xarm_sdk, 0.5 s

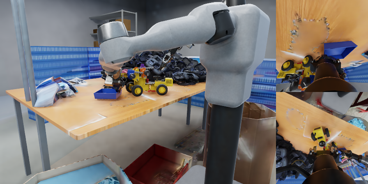R 463 -136 169, 46 18 -87, -36 93 1, 63. L 588 136 32, 45 -55 -71, 82 56 9, 4. Camera -249 853 295, 67 -71 -23, -73 -68 0
right.set_servo_cartesian([462.8, -135.8, 169.1, 179.6, 29.8, -159.0])
right.set_gripper_position(614)
left.set_servo_cartesian([588.2, 136.0, 32.3, 173.0, 44.7, 119.3])
left.set_gripper_position(36)

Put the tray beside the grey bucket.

right.set_servo_cartesian([462.8, -135.7, 168.9, 179.6, 29.7, -159.0])
right.set_gripper_position(622)
left.set_servo_cartesian([601.3, 129.9, 35.8, 172.1, 45.2, 118.7])
left.set_gripper_position(0)
